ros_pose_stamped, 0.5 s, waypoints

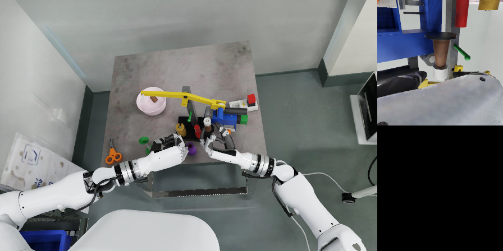R 505 -43 145, 88 47 6, -47 88 1, 35, tips -39 122 190, -44 175 208, -50 121 152, -70 125 143, -91 130 136. L 464 65 133, 87 -17 -46, -21 -98 -3, 27, tips 22 97 202, 22 160 213, 33 118 159, 55 122 155, 77 127 151. Camera 123 -129 908, 44 18 -88, 9 -98 -15
right_pose: {position: {x: 0.5049, y: -0.0432, z: 0.1452}, orientation: {x: -0.162, y: 0.667, z: 0.179, w: 0.705}}
right_gripper: {position: 0.0355}
right_thumb: {thumb_x: -0.0393, thumb_y: 0.1219, thumb_z: 0.1903}
right_index: {index_x: -0.0444, index_y: 0.1749, index_z: 0.2076}
right_middle: {middle_x: -0.0500, middle_y: 0.1214, middle_z: 0.1519}
right_ring: {ring_x: -0.0703, ring_y: 0.1251, ring_z: 0.1433}
right_little: {little_x: -0.0910, little_y: 0.1304, little_z: 0.1358}
left_pose: {position: {x: 0.4643, y: 0.0649, z: 0.1325}, orientation: {x: 0.850, y: -0.097, z: 0.516, w: 0.040}}
left_gripper: {position: 0.0266}
left_thumb: {thumb_x: 0.0215, thumb_y: 0.0972, thumb_z: 0.2017}
left_index: {index_x: 0.0223, index_y: 0.1599, index_z: 0.2134}
left_middle: {middle_x: 0.0330, middle_y: 0.1181, middle_z: 0.1592}
left_ring: {ring_x: 0.0548, ring_y: 0.1217, ring_z: 0.1546}
left_little: {little_x: 0.0767, little_y: 0.1268, little_z: 0.1510}

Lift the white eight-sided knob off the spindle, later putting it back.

right_pose: {position: {x: 0.5166, y: -0.0371, z: 0.1481}, orientation: {x: -0.164, y: 0.674, z: 0.178, w: 0.698}}
right_gripper: {position: 0.0407}
right_thumb: {thumb_x: -0.0392, thumb_y: 0.1228, thumb_z: 0.1900}
right_index: {index_x: -0.0446, index_y: 0.1740, index_z: 0.2076}
left_pose: {position: {x: 0.4642, y: 0.0652, z: 0.1328}, orientation: {x: 0.850, y: -0.097, z: 0.516, w: 0.041}}
left_gripper: {position: 0.0323}
left_thumb: {thumb_x: 0.0215, thumb_y: 0.0974, thumb_z: 0.2017}
left_index: {index_x: 0.0223, index_y: 0.1597, index_z: 0.2134}
